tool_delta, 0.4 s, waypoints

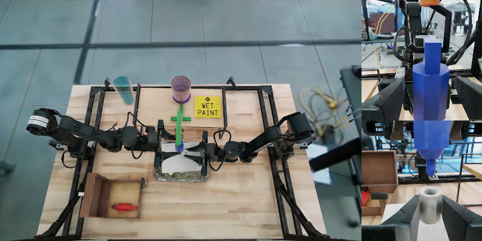R 17 877 259, -100 1 7, 7 0 100, 20. L -18 793 262, 100 0 -4, -4 -1 -100, 51. Camera 1038, -1 91 42, 100 1 0

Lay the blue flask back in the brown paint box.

R499500509501499499480 L499500501500500500499
